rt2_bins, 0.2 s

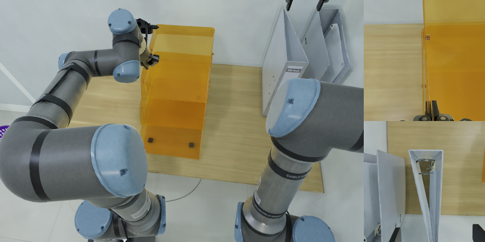R 623 -273 455, 0 0 -100, -2 100 0, 88. L 572 247 224, 33 -2 -94, -5 -100 0, 5. Camera -106 2 979, 50 9 -86, 10 -99 -5

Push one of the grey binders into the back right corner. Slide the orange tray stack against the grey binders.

0 128 128 128 128 128 128 0 127 99 128 128 128 128 254
